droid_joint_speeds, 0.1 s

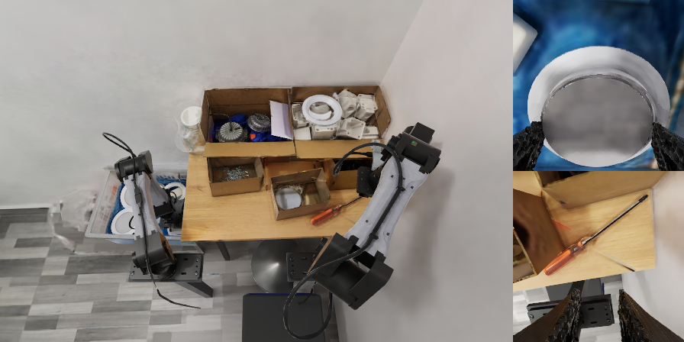R joints -36 65 67 -84 -4 -26, 157 -328 180, 16 -3 -99, -18 -98 0, 33. L joints 21 178 68 23 1 22, 248 318 -374, 4 -1 -100, -1 -100 1, 87. Camera -144 -36 848, 48 0 -88, 0 -100 0

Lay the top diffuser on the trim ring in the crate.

[0.00, 0.00, 0.00, 0.00, 0.00, 0.00, 0.66, 0.00, 0.00, 0.07, -0.10, -0.01, 0.01, 0.12]
